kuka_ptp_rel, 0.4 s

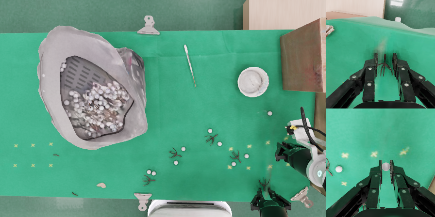R joints -84 69 94 53 -104 -76 112, 431 -210 62, 1 0 -100, 20 -98 0, 13. L joints 89 -119 -63 -56 104 56 -12, 257 -181 17, 5 -16 -99, -14 98 -17, 25. Camera 625 126 889, -10 6 -99, 2 -100 -6

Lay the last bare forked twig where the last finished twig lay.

R: GRIP(0.0)
L: PTP_REL {A1 -0.11, A2 -0.03, A3 -0.05, A4 -0.03, A5 0.00, A6 0.15, A7 -0.07}
L: GRIP(25.8)
